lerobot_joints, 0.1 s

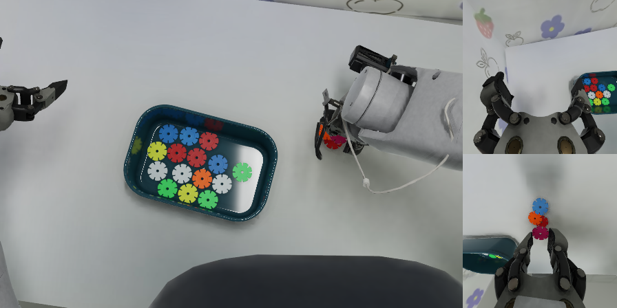R joints 23 -72 -58 -90 95 33 5, 421 -147 58, 10 6 -99, -35 -93 -10, 29. L joints 83 -84 -117 -118 61 -35 -69, 458 347 219, 79 -21 -57, -27 -96 -2, 121. Camera 187 30 1020, 19 1 -98, 5 -100 0
{"right_j1.pos": 23.1, "right_j2.pos": -71.9, "right_j3.pos": -58.0, "right_j4.pos": -90.4, "right_j5.pos": 94.7, "right_j6.pos": 32.9, "right_j7.pos": 5.3, "right_grip.pos": 24, "left_j1.pos": 83.0, "left_j2.pos": -84.2, "left_j3.pos": -117.1, "left_j4.pos": -117.6, "left_j5.pos": 61.4, "left_j6.pos": -34.7, "left_j7.pos": -69.5, "left_grip.pos": 100}

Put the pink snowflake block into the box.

{"right_j1.pos": 25.8, "right_j2.pos": -73.5, "right_j3.pos": -54.4, "right_j4.pos": -93.0, "right_j5.pos": 101.3, "right_j6.pos": 37.6, "right_j7.pos": 0.8, "right_grip.pos": 15, "left_j1.pos": 83.0, "left_j2.pos": -84.2, "left_j3.pos": -117.1, "left_j4.pos": -117.6, "left_j5.pos": 61.4, "left_j6.pos": -34.7, "left_j7.pos": -69.5, "left_grip.pos": 100}
